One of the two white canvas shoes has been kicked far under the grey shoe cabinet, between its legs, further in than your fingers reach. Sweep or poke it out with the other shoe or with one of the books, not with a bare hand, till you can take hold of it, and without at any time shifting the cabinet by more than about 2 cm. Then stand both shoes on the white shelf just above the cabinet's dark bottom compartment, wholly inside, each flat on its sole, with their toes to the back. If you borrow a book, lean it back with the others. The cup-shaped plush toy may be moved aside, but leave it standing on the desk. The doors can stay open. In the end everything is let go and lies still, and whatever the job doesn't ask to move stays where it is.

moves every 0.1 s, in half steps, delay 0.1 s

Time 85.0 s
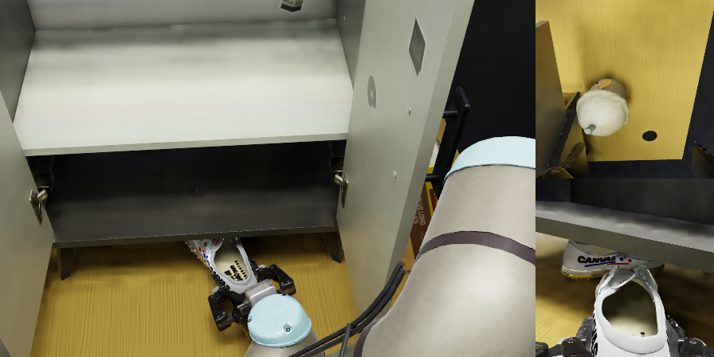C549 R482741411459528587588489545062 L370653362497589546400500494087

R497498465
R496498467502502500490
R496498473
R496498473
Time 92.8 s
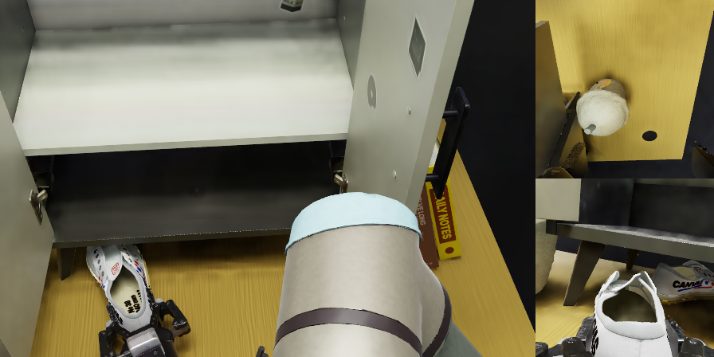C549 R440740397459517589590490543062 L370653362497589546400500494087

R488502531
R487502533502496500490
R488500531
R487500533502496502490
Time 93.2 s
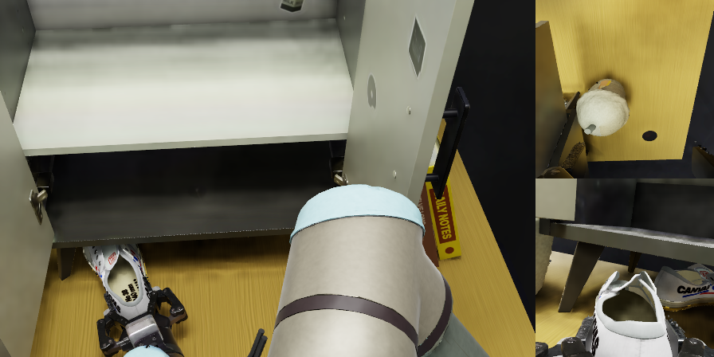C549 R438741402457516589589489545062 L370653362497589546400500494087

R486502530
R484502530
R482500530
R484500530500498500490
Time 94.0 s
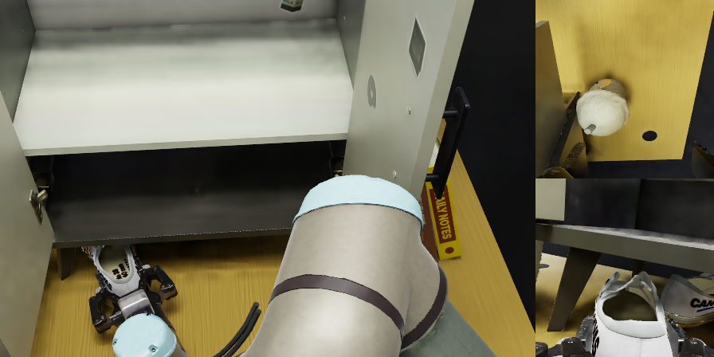C549 R432741414455515588588490547062 L370653362497589546400500494087

R484502530
R482500528
R484500530500498500490
R484500530
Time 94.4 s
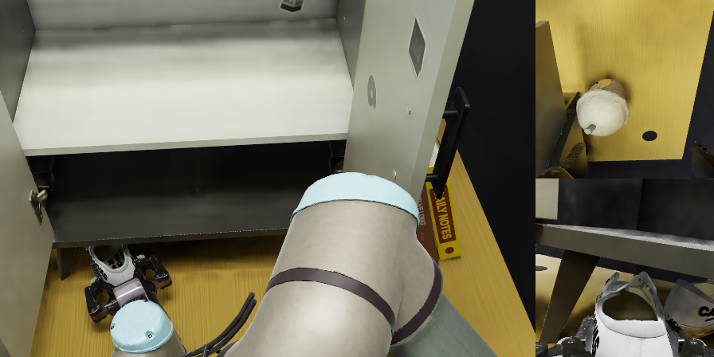C549 R429741418454515588587490548062 L370653362497589546400500494087

R500502512500504500490
R515502494500510500490
R527502480500514500490
R527498480500514500490
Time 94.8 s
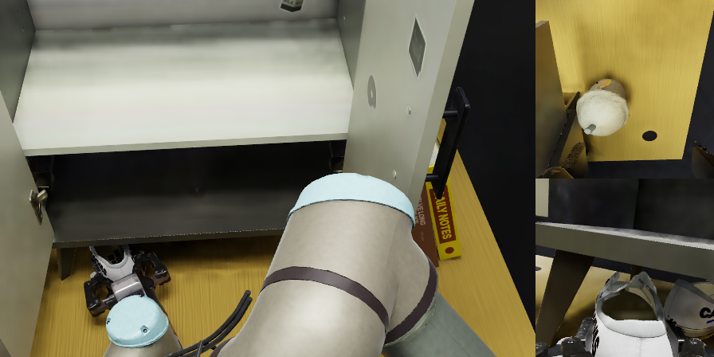C549 R431741419458515589589490544062 L370653362497589546400500494087

R518498486500510500490
R518498486500510500490
R520498485500512500490
R527498480500516500490
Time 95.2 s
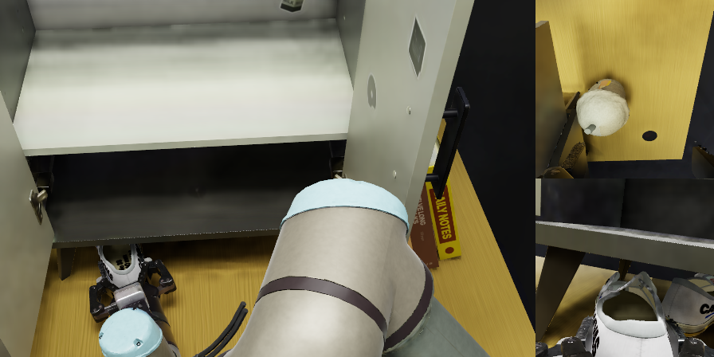C549 R434741417463515592592490538062 L370653362497589546400500494087

R527498481500516500490
R518498486500510500490
R516500486500508500490
R518500486500508500490
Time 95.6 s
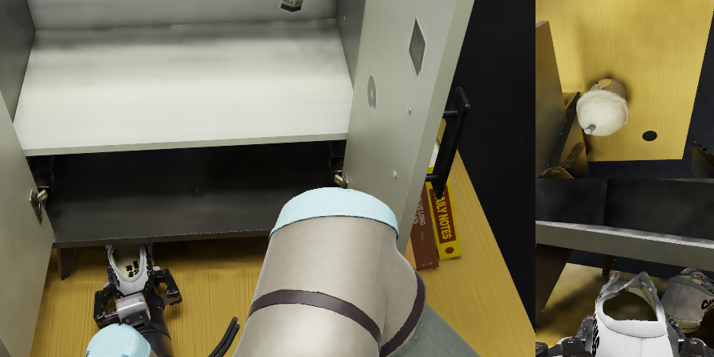C549 R438741414472515595595490530062 L370653362497589546400500494087

R520498485500512500490
R518498486500510500490
R514500488500510500490
R514502490500508500490
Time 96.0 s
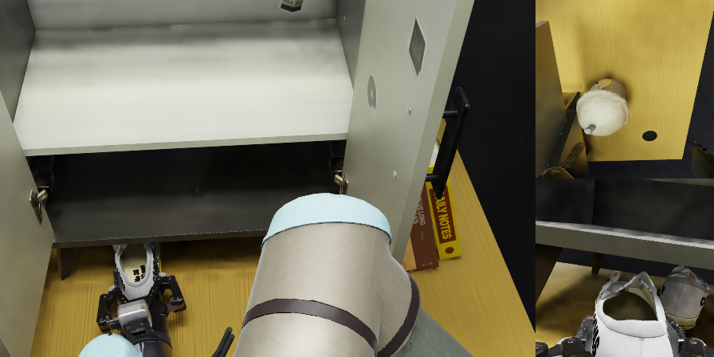C549 R442741411478515596597490524062 L370653362497589546400500494087

R511502491500506500490
R509500493500504500490
R509502491500506500490
R511502491500506500490
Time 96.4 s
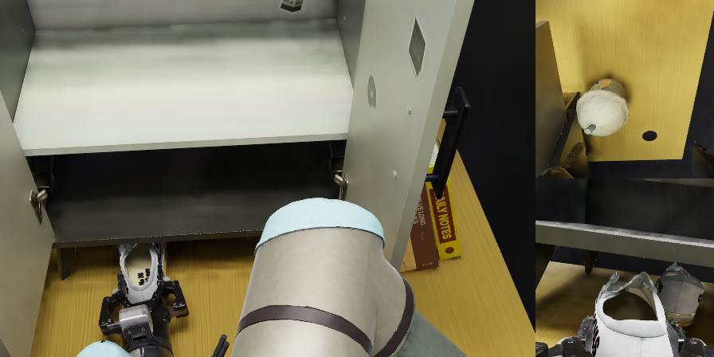C549 R444741410482515597597490520062 L370653362497589546400500494087

R509500493500506500490
R507500495
R507500495500504500490
R505502495
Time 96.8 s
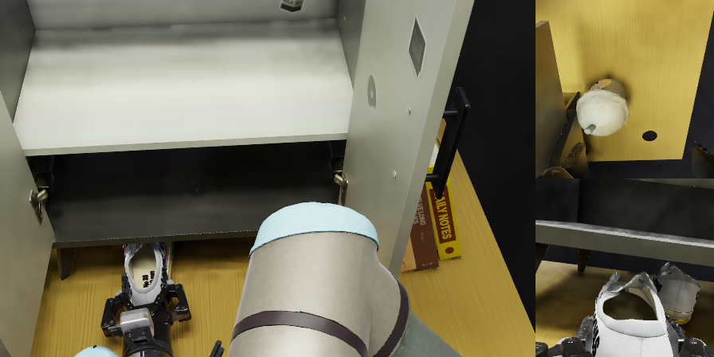C549 R445741409485515598598490517062 L370653362497589546400500494087

R507502495500504500490
R505502497
R505502497500504500490
R505500497
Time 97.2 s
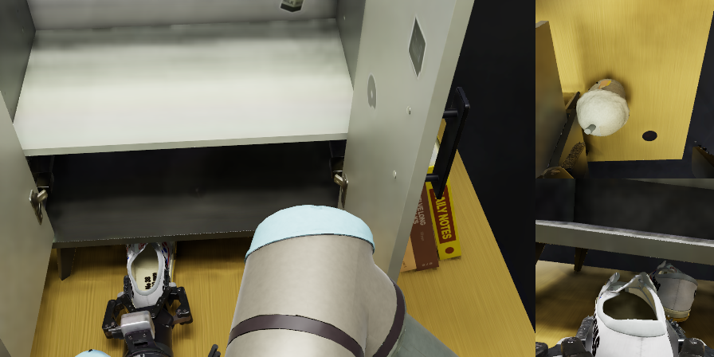C549 R446741408487515598598490515062 L370653362497589546400500494087

R505500495
R505500497500502500490
R505500497
R505500497500504500490
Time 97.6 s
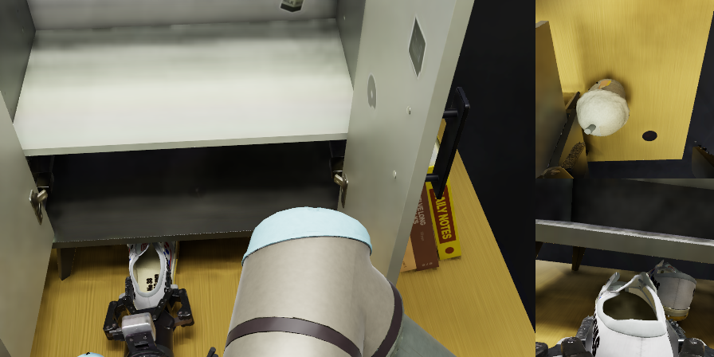C549 R447741407488515598599490513062 L370653362497589546400500494087

R503502496
R503502496
R503500496500502498490
R505500497
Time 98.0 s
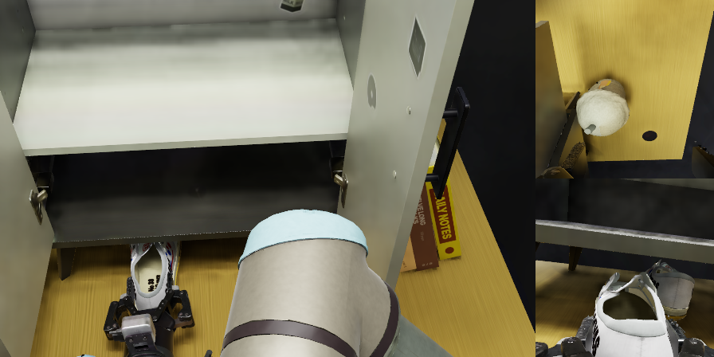C549 R448741407489515598599490512062 L370653362497589546400500494087

hold
hold
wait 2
R495502509
R491502521
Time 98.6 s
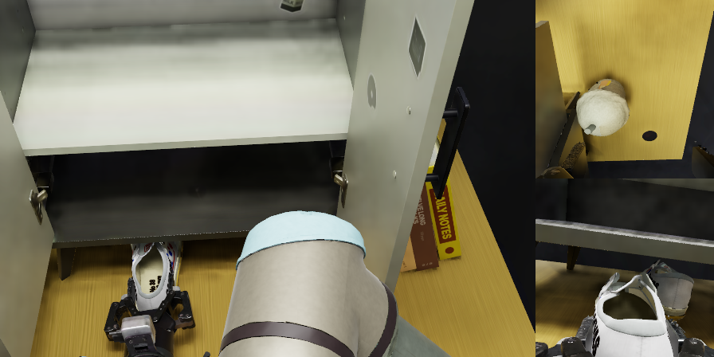C549 R448741407490515598599489511062 L370653362497589546400500494087

R488502531500498500490
R487500533500496500490
R487500533
R485498532502496502490
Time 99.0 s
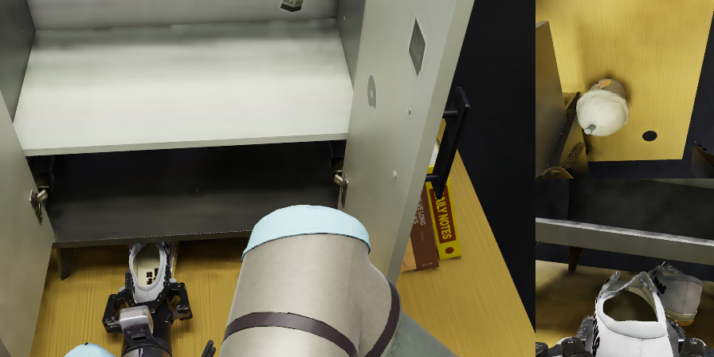C549 R446741412488515598598489513062 L370653362497589546400500494087

R489498525
R491500525
R490500527500498500490
R487500533500496500490
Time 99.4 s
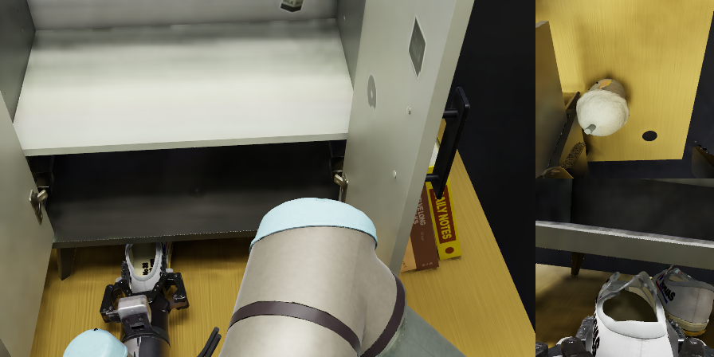C549 R444741416487514598598490514062 L370653362497589546400500494087

R488502531
R488500531500496500490
R487500533
R491500525
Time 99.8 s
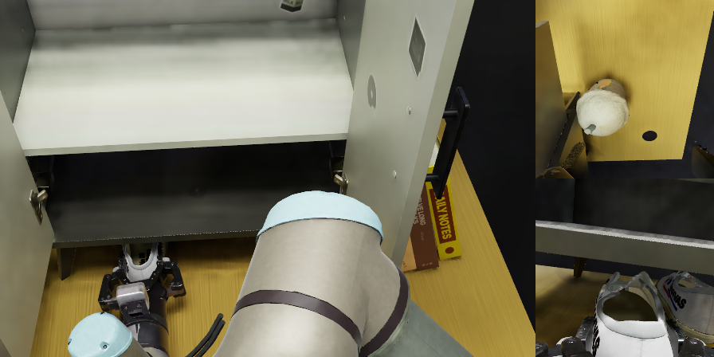C549 R442741421485514598598490517062 L370653362497589546400500494087

R492500525
R494500527
R493500535
R491502535
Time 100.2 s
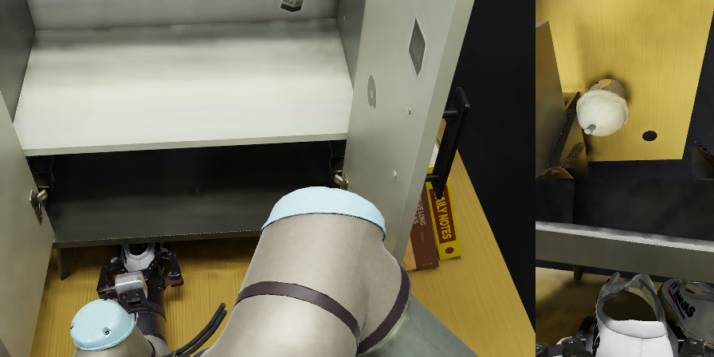C549 R440741427484514598598490517062 L370653362497589546400500494087

R491502533
R493500533
R496500526
R496500526
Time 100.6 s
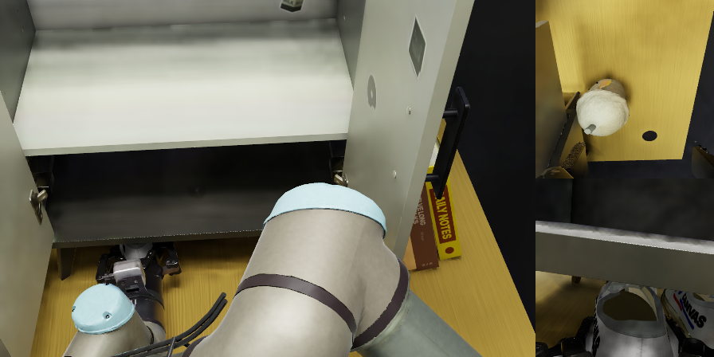C549 R439741433484514598598490517062 L370653362497589546400500494087

R498502528
R499500534500502498490
R499500536
R497500534500504500490
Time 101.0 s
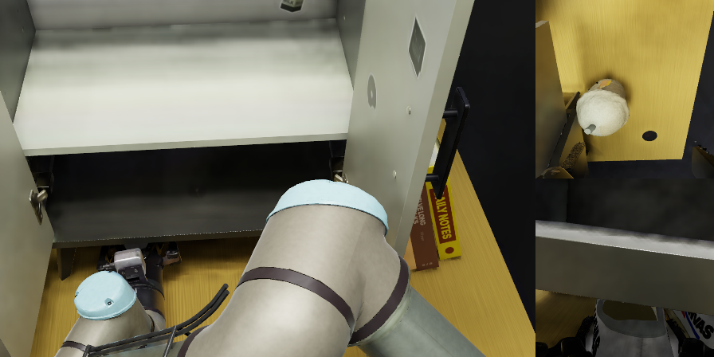C549 R439741437485514598598490517062 L370653362497589546400500494087

R499500534
R500500526
R511500508500506500490
R519502491500510500490
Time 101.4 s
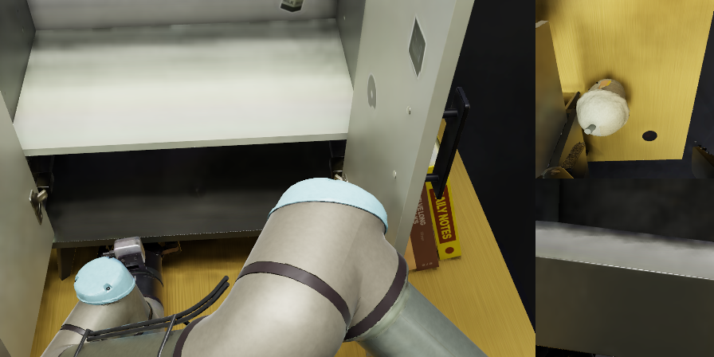C549 R439741442487514598598490515062 L370653362497589546400500494087

R525500481500512500490
R521500483500508500490
R523500481500510500490
R525498481500510500490
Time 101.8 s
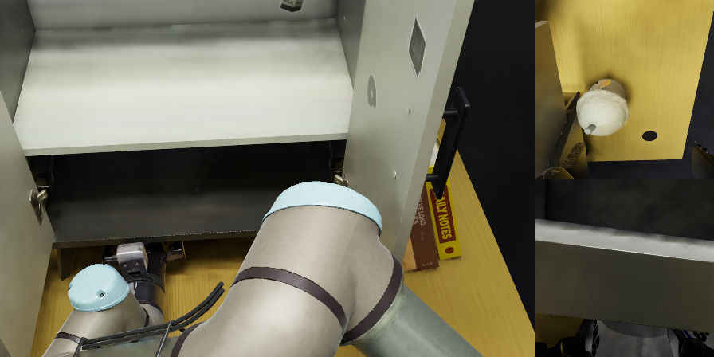C549 R443741439493514599599490508062 L370653362497589546400500494087

R525498479500512500490
R523500483500508500490
R523498483500510500490
R525500481500510500490
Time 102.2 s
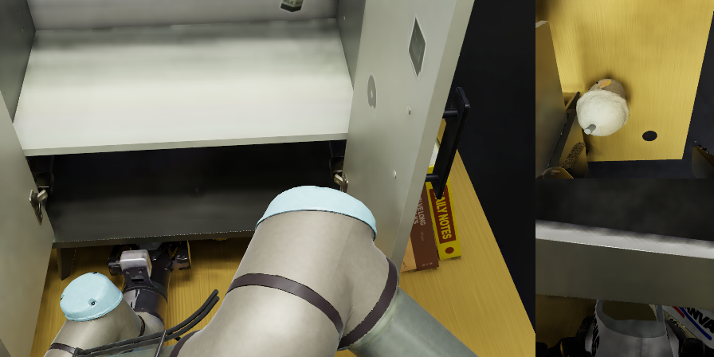C549 R447741436499514599599490502063 L370653362497589546400500494087

R527498480500512500490
R523500483500508500490
R515502478
R510500473498500500490
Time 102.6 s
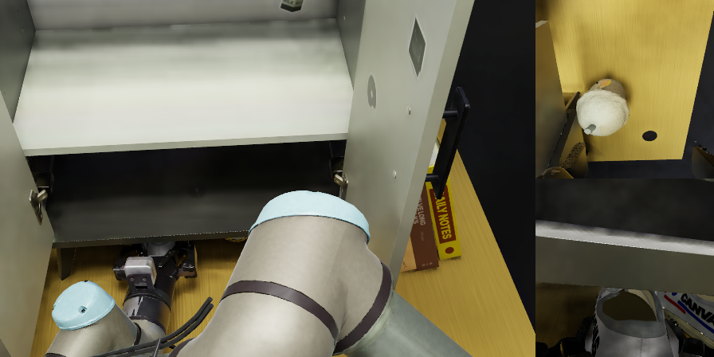C549 R451741432505514599599490496063 L370653362497589546400500494087

R509498467
R510496469496498499490
R508496469
R508496469
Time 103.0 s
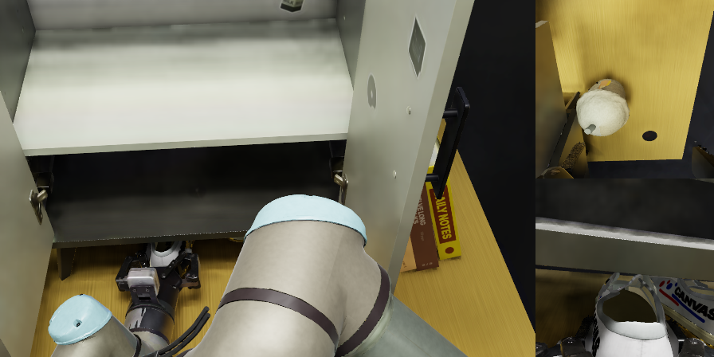C549 R453741426504516599599489497063 L370653362497589546400500494087

R506496469498498502490
R508496471
R506496471498496500490
R508498469
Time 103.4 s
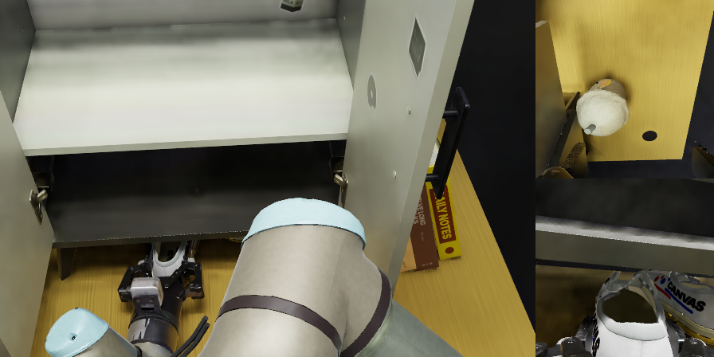C549 R455741421503517598599490498063 L370653362497589546400500494087

R508498469498498500490
R508496469
R508496469498498502490
R508496469498496500490
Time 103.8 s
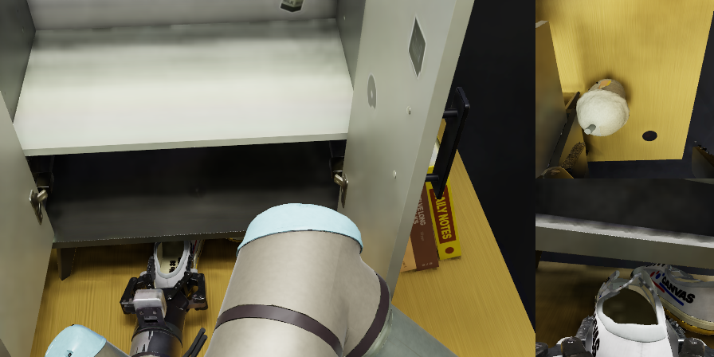C549 R456741416502518598599489500062 L370653362497589546400500494087

R508496469
R506498471498498500490
R508498471
R508498471498498502490
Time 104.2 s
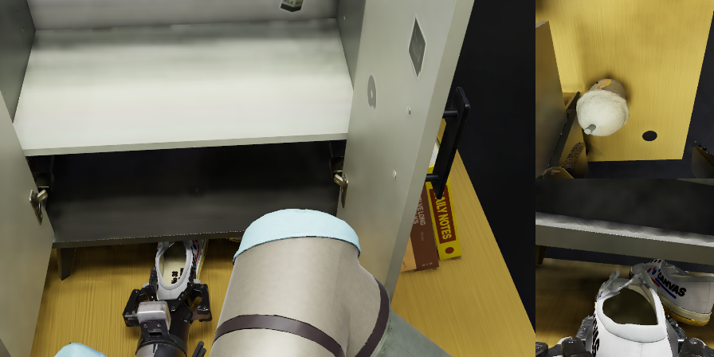C549 R458741410501519598599489501062 L370653362497589546400500494087

R510496469
R510496469496498499490
R510496469
R508498469498498500490
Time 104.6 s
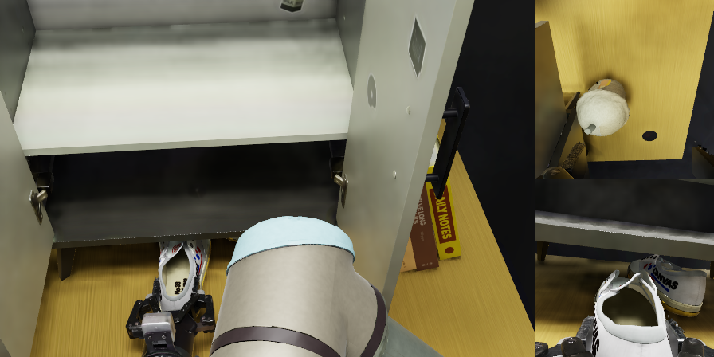C549 R460741404500521598599489503062 L370653362497589546400500494087

R508498469498496502490
R510498471
R512496471
R514498472
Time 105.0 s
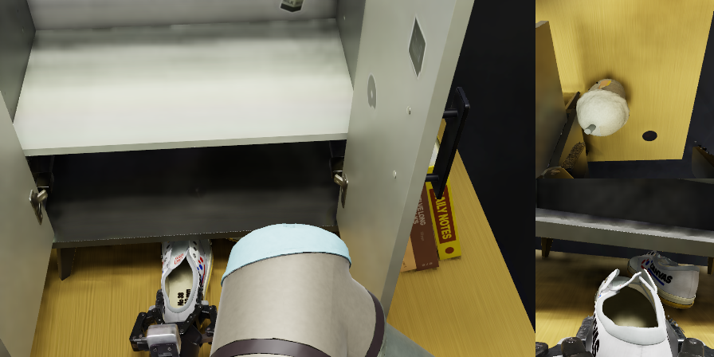C549 R462740398498522597599490505062 L370653362497589546400500494087

R516498472498498500490
R516500472
R516498472
R514498472498498500490
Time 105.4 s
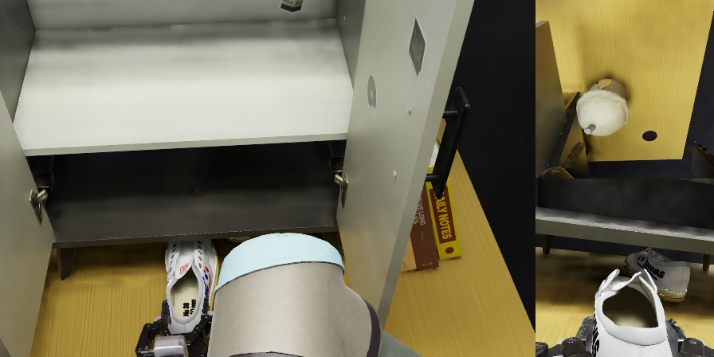C549 R464740394497523597599490505062 L370653362497589546400500494087

R516498472
R516500474
R517498476
R521500477498498500490
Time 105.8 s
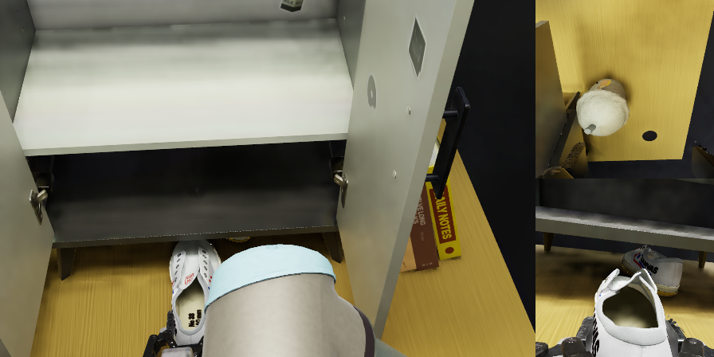C549 R468740388496524597599490506062 L370653362497589546400500494087

R523498477
R523498477
R523498477
R523498477498498500490
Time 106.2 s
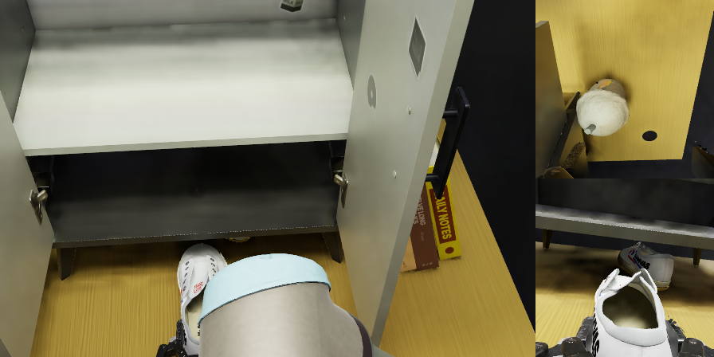C549 R472740384495525597599490507062 L370653362497589546400500494087

R523500477
R519500480
R522500487
R529500494
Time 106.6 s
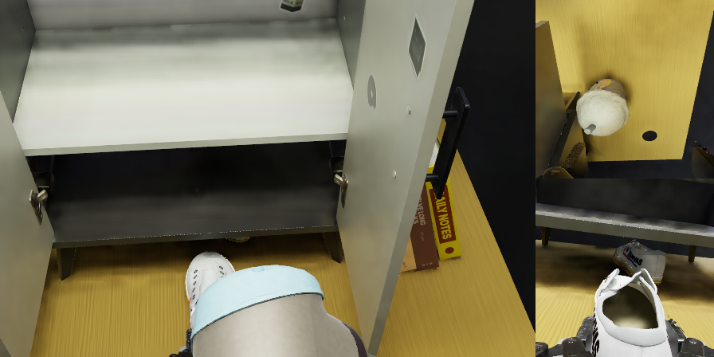C549 R475740381495526597599490508062 L370653362497589546400500494087

R533500496
R531498496
R531498494498498500490
R533498494
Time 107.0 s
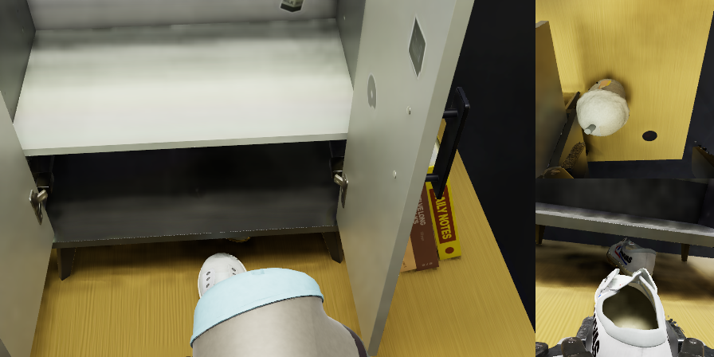C549 R482740380495526596599489508062 L370653362497589546400500494087

R531498496
R527500498
R528500502
R530500504
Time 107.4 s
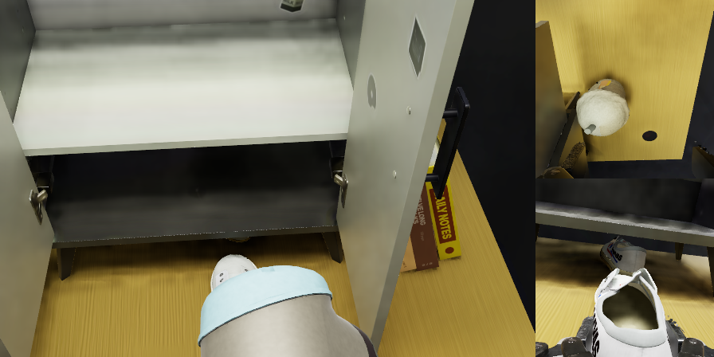C549 R487740379494526596599489509062 L370653362497589546400500494087

R531500506
R531500508498502502490
R533500509
R533500509
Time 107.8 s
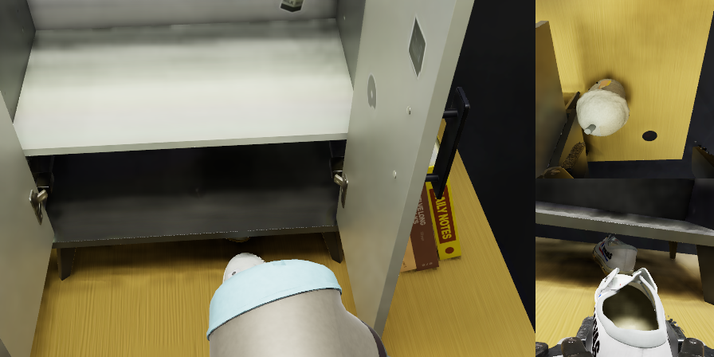C549 R492740380494527596599490509062 L370653362497589546400500494087

R533500507
R529500508
R525500511
R520500513
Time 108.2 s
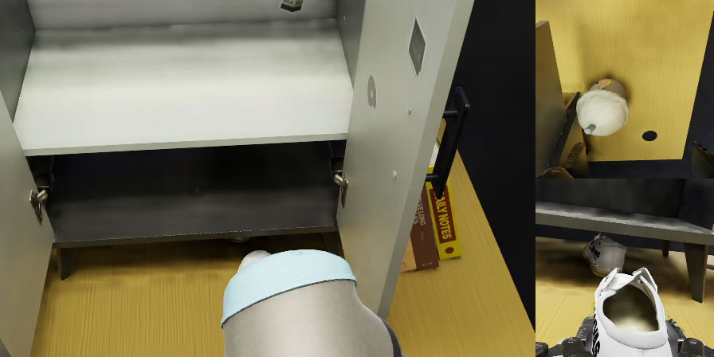C549 R498740382494527596599490509062 L370653362497589546400500494087

R518500515
R518500513
R516500512498502500490
R515500510
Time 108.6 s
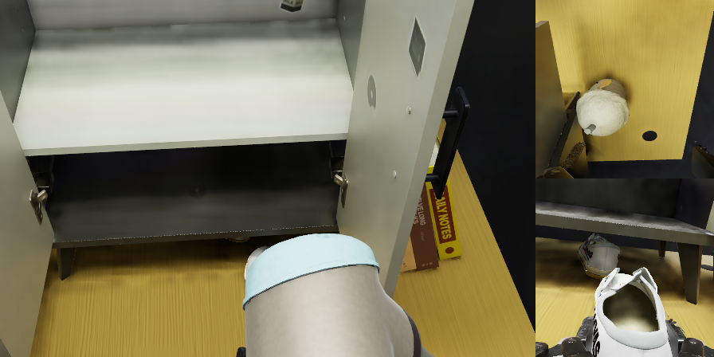C549 R501740384494527596599490509062 L370653362497589546400500494087

R513500510
R511500510
R511500510
R509500507
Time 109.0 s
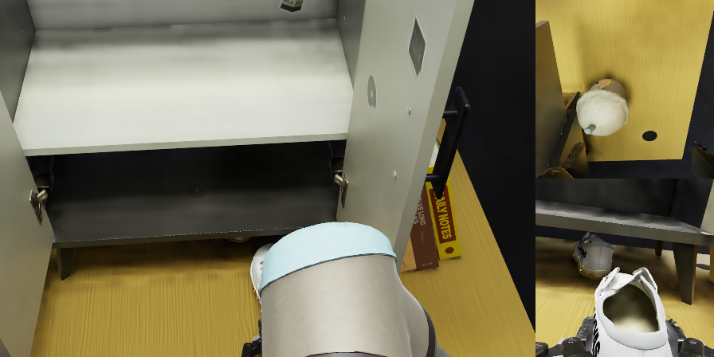C549 R503740386495528596599490508062 L370653362497589546400500494087

R509500507
R509500507
R507500507
R507500505
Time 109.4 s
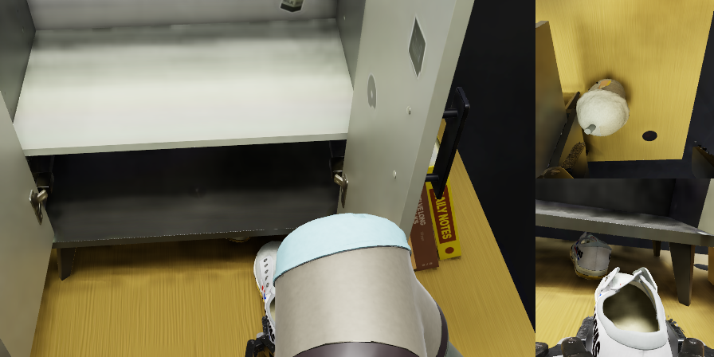C549 R505740387495528596599490508062 L370653362497589546400500494087

R506500503
R506500503
R505500505
R505500505
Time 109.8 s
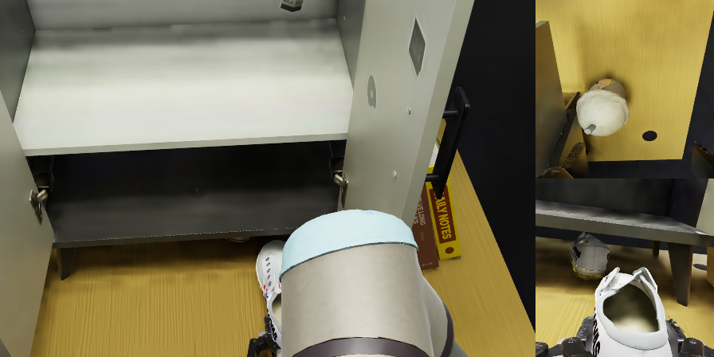C549 R506740388495528596599490508062 L370653362497589546400500494087

R505500505
R506500503
R505500505
R505500505
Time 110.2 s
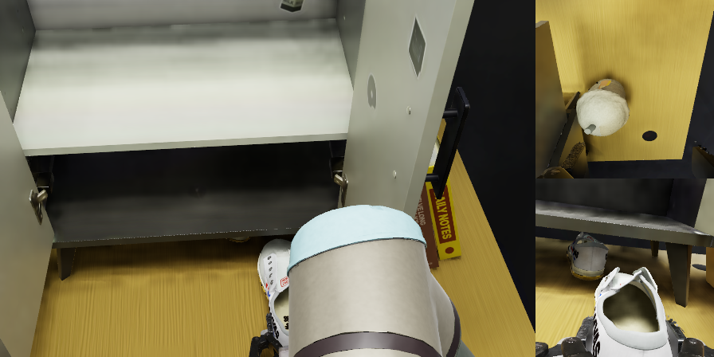C549 R506740388495528596599490508062 L370653362497589546400500494087

R505500505
R506500503
R506500503
R504500503
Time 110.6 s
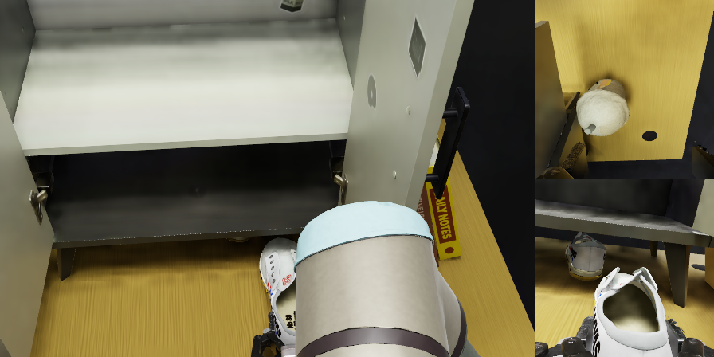C549 R507740389495528596599490508062 L370653362497589546400500494087

hold
hold
hold
R500500512498502500490
R499500524
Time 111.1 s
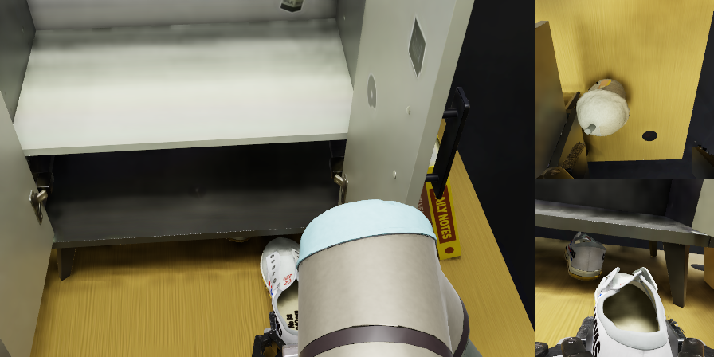C549 R508740389495528596599490508062 L370653362497589546400500494087

R497500534
R497502534
R497502534500502500490
R499500522
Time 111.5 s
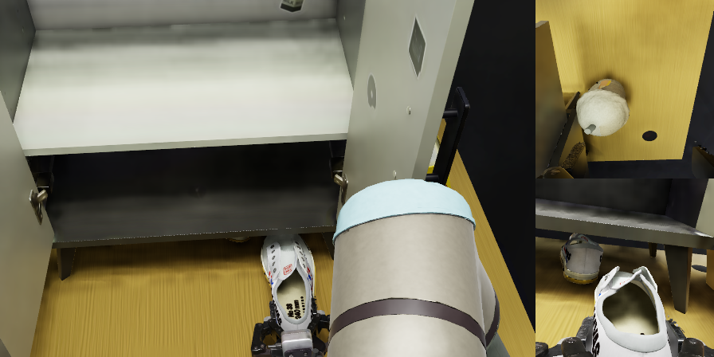C549 R507740396496529596599490507062 L370653362497589546400500494087

R497500522
R499500524
R497500534500502500490
R498500532
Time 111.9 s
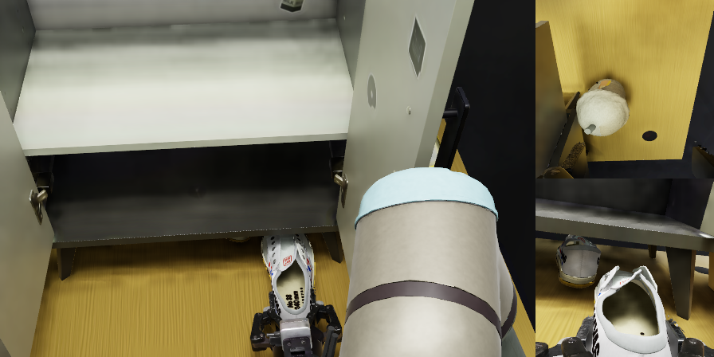C549 R507740400497529596599489506062 L370653362497589546400500494087

R495500534
R499502522
R497500524
R497500524
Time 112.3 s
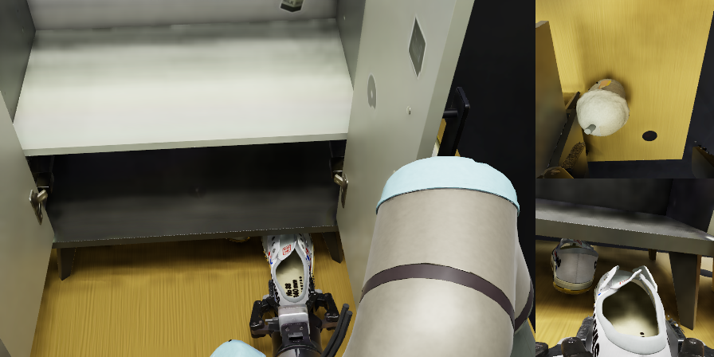C549 R507741405498529596599489506062 L370653362497589546400500494087

R495500534
R495500534
R497500534
R499500522
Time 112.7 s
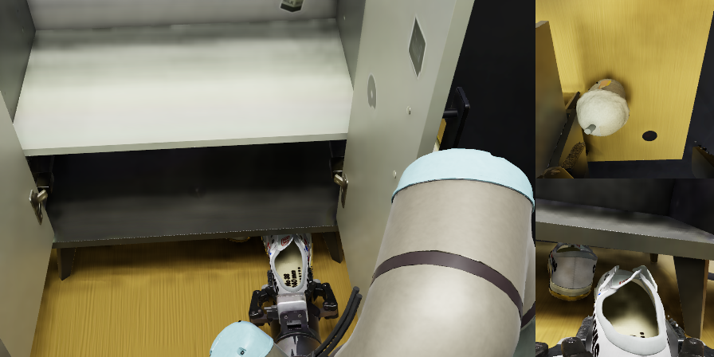C549 R507741411498529596599489506062 L370653362497589546400500494087

R497500522500496500490
R494500525
R495500534500494500490
R495500534500494500490
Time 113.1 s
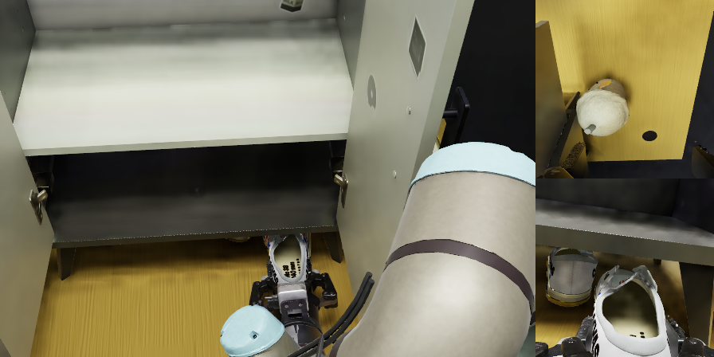C549 R506741415496529596599489508062 L370653362497589546400500494087

R495500534500494500490
R495498522
R497498522500496502490
R496500526
